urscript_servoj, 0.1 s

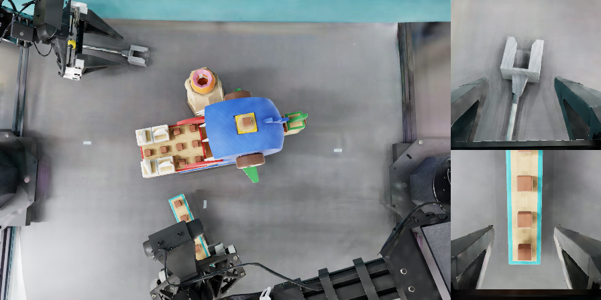R joints 21 35 -20 -16 75 91, -140 26 83, 24 11 -96, 42 -91 0, 48. L joints 78 23 41 94 -72 -30, 287 224 38, -1 -86 -50, -100 1 0, 55. Camera -13 -23 721, 12 0 -99, 2 -100 0
servoj([0.3736, 0.6160, -0.3532, -0.2717, 1.3022, 1.5849]) # right
rq_move(69) # right
servoj([1.3576, 0.3942, 0.7217, 1.6385, -1.2580, -0.5290]) # left
rq_move(44) # left

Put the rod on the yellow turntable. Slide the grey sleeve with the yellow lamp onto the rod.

servoj([0.3665, 0.6156, -0.3368, -0.2656, 1.2806, 1.5819]) # right
rq_move(65) # right
servoj([1.3404, 0.4001, 0.7219, 1.6193, -1.2493, -0.5212]) # left
rq_move(43) # left
